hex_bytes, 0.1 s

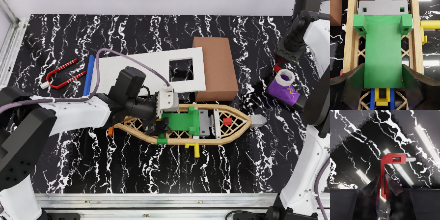R 406 659 527, 29 87 40, 81 1 -59, 6. L 23 690 308, 87 50 0, -1 1 -100, 58. Camera 724, 1 89 45, 100 -1 0

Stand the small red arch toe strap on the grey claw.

8EA8AC76A83D8C68BEFFF8008008008008008007B7
